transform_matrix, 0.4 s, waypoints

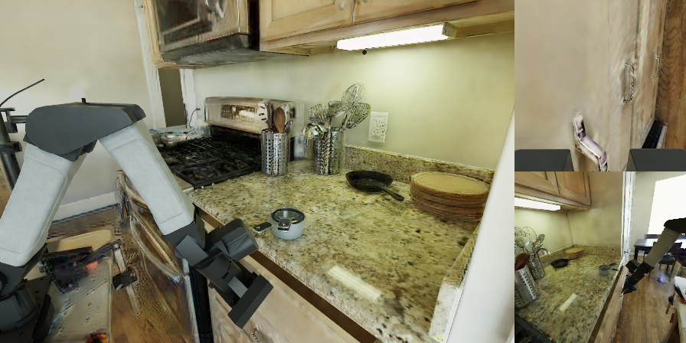R 407 -43 -108, 50 9 -86, -85 -15 -51, 9. Camera 222 -498 361, 45 83 -33, 87 -48 -3
matrix: 0.174 -0.847 0.502 0.407 -0.985 -0.150 0.089 -0.043 -0.001 -0.510 -0.860 -0.108; gripper: 0.009

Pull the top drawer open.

matrix: 0.200 -0.935 0.293 0.293 -0.980 -0.190 0.061 -0.064 -0.002 -0.299 -0.954 -0.105; gripper: 0.000
